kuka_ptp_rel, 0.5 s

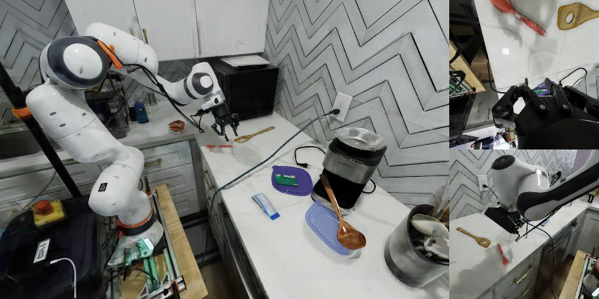R joints -21 -17 46 -134 -19 124 126, 474 127 128, 22 -41 -88, 97 2 23, 48. Camera 100 -542 611, 36 72 -59, 89 -46 -2

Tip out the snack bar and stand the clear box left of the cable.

PTP_REL {A1 0.30, A2 -0.26, A3 -0.27, A4 -0.14, A5 0.04, A6 -0.01, A7 -0.01}
GRIP(48.1)
